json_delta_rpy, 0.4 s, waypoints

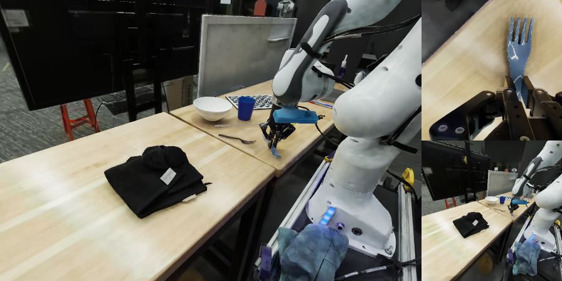R 262 -151 19, 1 -1 -100, 74 67 1, 15. Camera 42 587 458, 48 -70 -52, -80 -60 7

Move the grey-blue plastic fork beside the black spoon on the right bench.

{"arm": {"position": {"x": -3.9, "y": 3.4, "z": -2.6}, "rotation": {"roll": 0.3, "pitch": 0.5, "yaw": 0.1}, "grip": 0.00}}
